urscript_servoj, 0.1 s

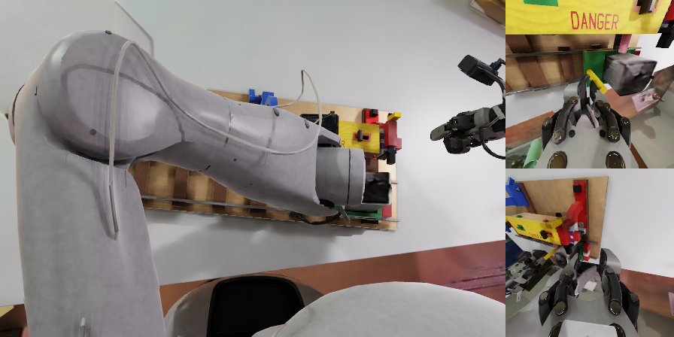R joints 48 -45 -77 -99 63 4 37, 387 -277 160, 4 37 -93, -9 -92 -37, 34. L joints -13 -79 34 -107 -83 38 10, 301 -53 118, 13 -31 -94, -10 -95 30, 0. Camera 155 195 868, 23 -14 -96, -3 -99 14
servoj([0.8314, -0.7825, -1.3435, -1.7361, 1.1059, 0.0707, 0.6407]) # right
rq_move(182) # right
servoj([-0.2273, -1.3813, 0.5892, -1.8663, -1.4546, 0.6641, 0.1755]) # left
rq_move(255) # left

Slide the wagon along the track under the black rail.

rq_move(180) # right
servoj([-0.2442, -1.3799, 0.6049, -1.8746, -1.4607, 0.6381, 0.1741]) # left
